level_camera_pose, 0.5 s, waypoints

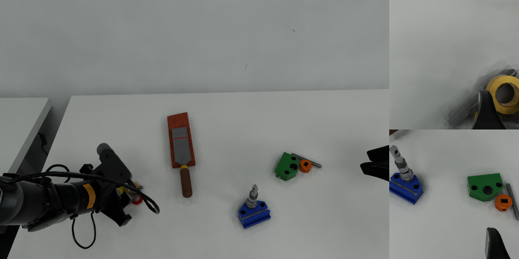R 281 419 294, -59 64 49, 63 0 77, 27. L -173 552 331, 37 76 54, 65 21 -73, 38. Camera 580, -4 74 67, 100 5 0
R570605323441564549563500577027 L457638333537576554565521427038

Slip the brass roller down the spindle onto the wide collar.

R570605323441564549563500577026 L458639335537575555564522426039
